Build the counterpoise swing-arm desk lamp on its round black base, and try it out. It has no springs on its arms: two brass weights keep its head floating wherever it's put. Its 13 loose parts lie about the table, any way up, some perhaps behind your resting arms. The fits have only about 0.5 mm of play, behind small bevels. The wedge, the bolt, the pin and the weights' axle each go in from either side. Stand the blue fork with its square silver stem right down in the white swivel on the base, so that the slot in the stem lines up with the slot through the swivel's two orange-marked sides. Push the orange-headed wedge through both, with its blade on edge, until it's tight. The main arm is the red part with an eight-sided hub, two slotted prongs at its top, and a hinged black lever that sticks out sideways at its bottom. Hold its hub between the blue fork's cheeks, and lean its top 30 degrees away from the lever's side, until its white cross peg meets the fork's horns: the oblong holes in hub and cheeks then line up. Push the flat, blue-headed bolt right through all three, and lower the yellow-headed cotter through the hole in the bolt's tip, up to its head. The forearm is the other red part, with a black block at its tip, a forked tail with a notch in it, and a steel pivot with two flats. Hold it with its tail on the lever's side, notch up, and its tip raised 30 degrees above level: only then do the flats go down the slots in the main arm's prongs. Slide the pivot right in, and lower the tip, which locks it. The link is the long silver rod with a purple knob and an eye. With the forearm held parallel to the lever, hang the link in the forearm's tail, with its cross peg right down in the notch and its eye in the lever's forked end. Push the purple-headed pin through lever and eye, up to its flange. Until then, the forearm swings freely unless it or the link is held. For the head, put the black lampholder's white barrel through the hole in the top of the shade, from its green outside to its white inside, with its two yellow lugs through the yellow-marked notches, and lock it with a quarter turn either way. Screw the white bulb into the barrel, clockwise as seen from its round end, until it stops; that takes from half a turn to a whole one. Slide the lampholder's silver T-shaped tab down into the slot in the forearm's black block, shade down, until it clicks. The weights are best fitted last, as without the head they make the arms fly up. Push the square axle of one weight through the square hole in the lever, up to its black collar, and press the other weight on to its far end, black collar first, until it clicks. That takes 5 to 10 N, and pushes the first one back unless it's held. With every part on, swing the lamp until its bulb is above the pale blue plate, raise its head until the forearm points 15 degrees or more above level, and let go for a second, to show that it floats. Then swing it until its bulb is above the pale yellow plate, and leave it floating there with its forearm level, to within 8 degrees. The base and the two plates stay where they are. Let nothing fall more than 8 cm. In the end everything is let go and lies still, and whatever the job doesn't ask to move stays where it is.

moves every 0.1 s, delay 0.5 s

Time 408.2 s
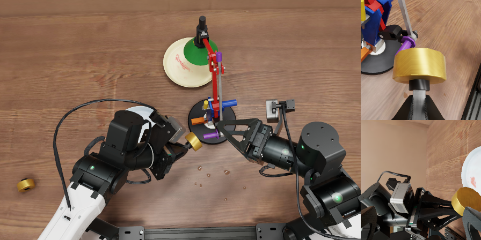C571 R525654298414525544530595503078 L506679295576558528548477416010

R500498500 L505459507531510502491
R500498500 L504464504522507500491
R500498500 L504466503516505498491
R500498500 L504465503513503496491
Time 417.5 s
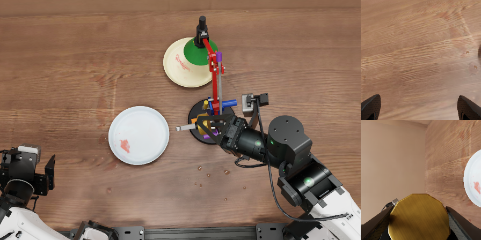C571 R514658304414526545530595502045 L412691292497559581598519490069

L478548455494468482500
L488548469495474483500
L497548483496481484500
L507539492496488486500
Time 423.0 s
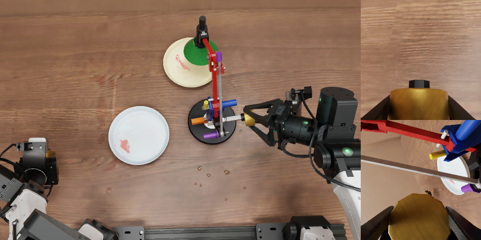C571 R542669311418543539527588460045 L409716301489573568598517498044

R509537511479498509490 L551479530511522517490
R503539510477500509490 L545482523511519514490
R499541508476501509490 L543485517510517512490
R492539504477501508490 L543487513510516511490
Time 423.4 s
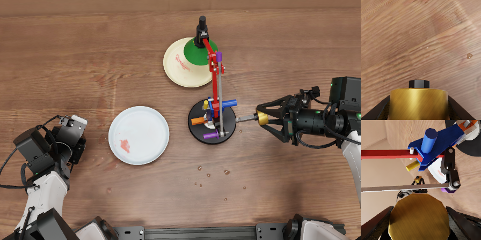C571 R552678315416548526524575439045 L431712320502568574583540460044

R486537502477502508490 L545490510510516510490
R479525497482502507490 L549492505510516509490
R471514492486502507490 L551494502510516509490
R476506488487502507490 L555493498511517509490
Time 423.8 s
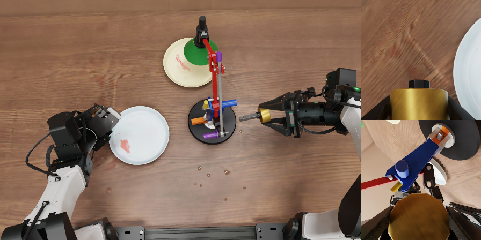C571 R555689319414549516523564426045 L447708327512562577566553447044

R484506481485502508490 L557493496512518508490
R490504480487502507490 L555493492511517507490
R491503481489502507490 L552494489511516506490
R491503481490501507490 L546494487511514505490
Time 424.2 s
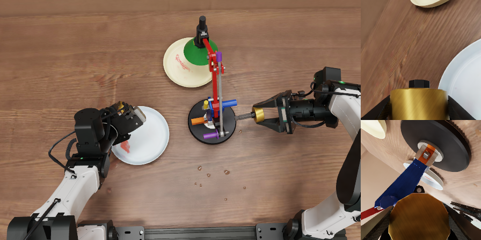C571 R552699325414550512522556420045 L467705330524556579548564440044

R491503482491501507490 L541494487511512505490
R492501487493500506490 L537494485510511504490
R494498492496500505490 L537494484510511503490
R496497496499500503490 L534493484510510502490
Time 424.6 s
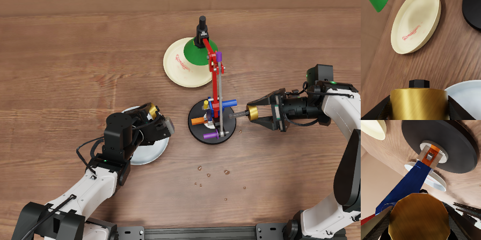C571 R550700324414550510520552417045 L488704327539549578530573439044

R498499497 L532494484510510502490
L526495488509507502490
L522496491507505501490
L519495498506502501490
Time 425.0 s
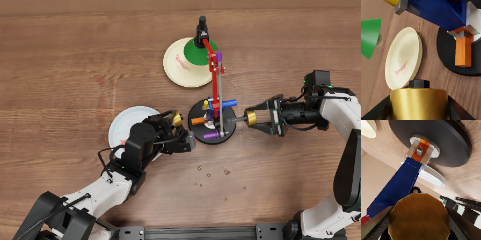C571 R549701321412547508518548414045 L501703322549545575519578440044

L519493503505500500490
L513489507505498499490
L509482511506498497490
L506478513507498496490
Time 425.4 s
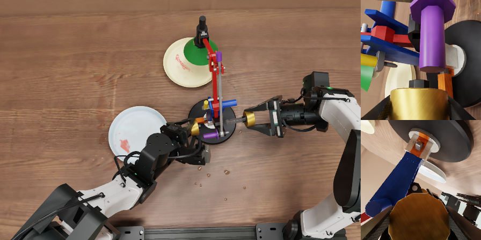C571 R548701320411545508516547413045 L513703316558541571511582444044

L506479511507498496490
L505480511506498496490
L506480511506499496490
L505483508505499496490
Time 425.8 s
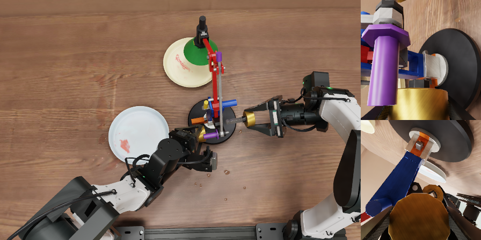C571 R548701320411545508516547413045 L517707313558544569506582443044

L503489505504500498490
L500496502
L500497501
L500498501
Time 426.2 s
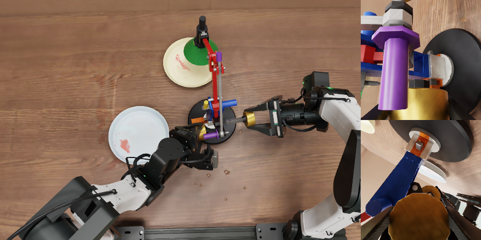C571 R548700320411545508516547413045 L517705314558542570508583444044

hold
hold
R498501499
R495500497500499500490
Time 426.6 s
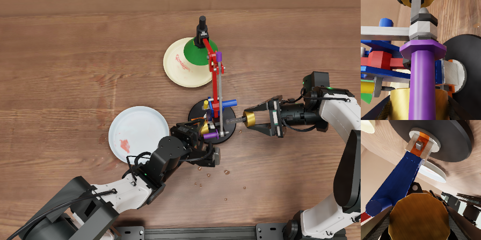C571 R548700320411545508516547413045 L518702316558538572510584447044

R495500498
R498500500
hold
hold
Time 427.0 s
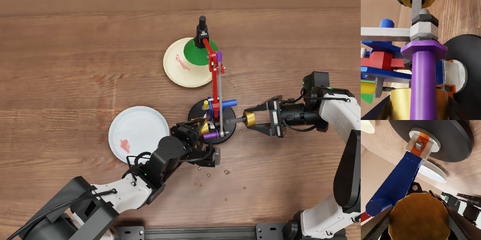C571 R548701320411545508516547413045 L518702316558538572510585448044

hold
hold
R499500502
R498500503
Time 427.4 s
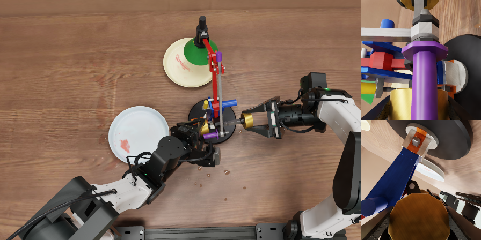C571 R546700319411545506517547413045 L518702316559538572510585448044

R498500502
hold
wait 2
R499500500 L502499502500501499490
R497500499501500500490 L504498503501502498490
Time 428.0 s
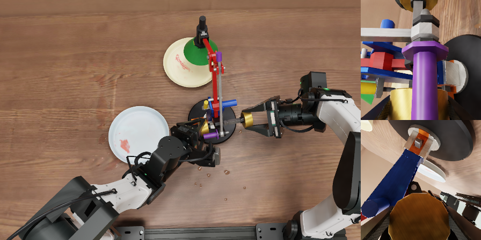C571 R546701320411545507517547413045 L518702316559538572510585448044

R497500498 L506499503501503498490
R496500497 L507504502499504499490
R496500498 L504508500498503500490
R495500499 L501507499498502500490
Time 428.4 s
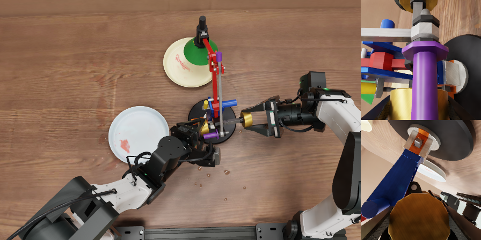C571 R546701320411545507517547413045 L519702316559537572510585448044

R495500498 L500506499
R495500499 L499507499
R496500499 L499507500
R498500499 L499507500
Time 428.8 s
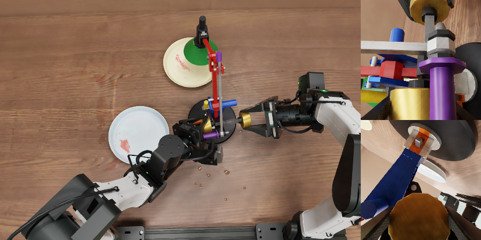C571 R545701320411545507517548414045 L521700317561534572511586450044

L499506500
L499503500
L499502499
L499502500
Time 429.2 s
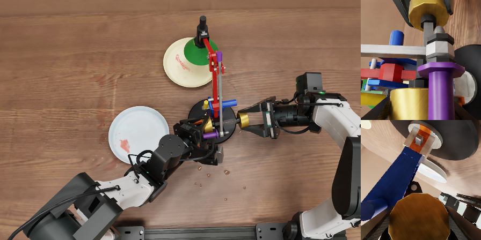C571 R543701319411545507517548414045 L521700317562533571511586450044

L499502500
L499502499
hold
hold
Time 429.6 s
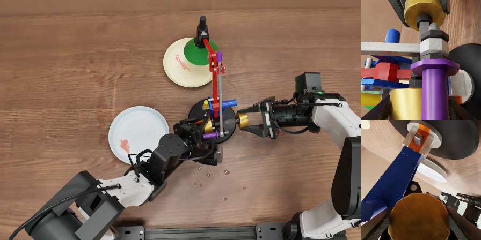C571 R543701319411545507517547413045 L521701317562534570511585449044

hold
L499501499499501501490
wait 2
L501498500
L500498500
L500497500
L500497501
L500497501
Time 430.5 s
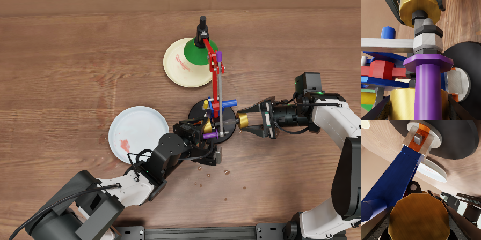C571 R543701319411545507517547413045 L521702317562536570510585448044

L501496501
L501496501
L501496501
L501497501
L501498501
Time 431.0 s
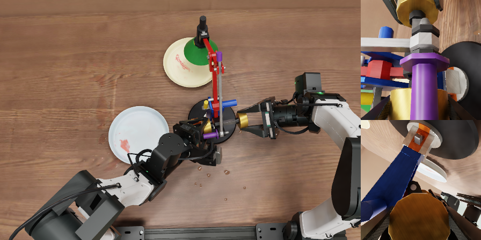C571 R543701319411545507517547413045 L521702317562537569509584447044

hold
hold
hold
hold
hold
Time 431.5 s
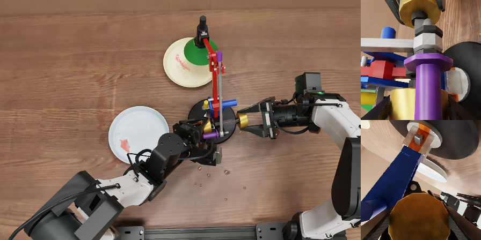C571 R543701319411545507517547413045 L521702317562536569510585448044

L502500499
L505499499
R499500501500500501490 L505499499501501500490
R498500501500499502490 L505499498501501500490
R497501500 L504501497500502500490
R496502499 L504500497
R495501498 L505499497501502499490
R494500497 L506498497
R494499498 L505500497
R494499499 L505501497
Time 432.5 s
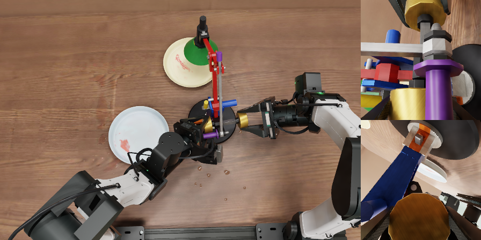C571 R543701319411545507517548414045 L521700317563535570510585448044

R494500499 L505501497
R494501499 L505501497
R495501498 L505501496
R495501497 L504501496
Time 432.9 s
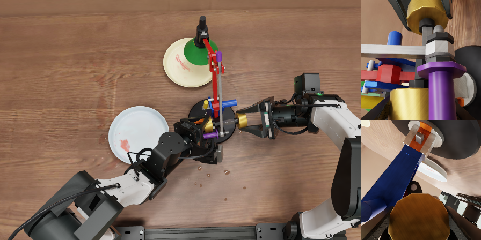C571 R542701319411544507517549414045 L521700318563534570511585449044

R495500498 L504502496
R495499498 L504502497
R494500498 L504502497
R493500498 L503502497
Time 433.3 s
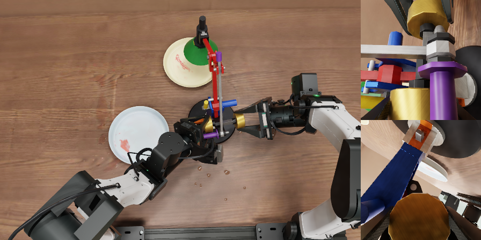C571 R541701319410544507517549414045 L522700318563534570511585449044

R493500498 L503502497
R493500498 L503502497
R493500499 L503502497
R493500498 L503502497
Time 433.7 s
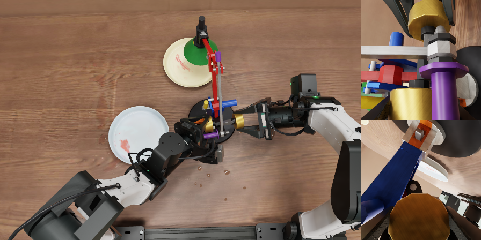C571 R540701319411544508516548414045 L522700318563533570511586450044

R493500498 L503501496
R493500498 L503501496
R494500498 L503501496
R494500498 L503501496
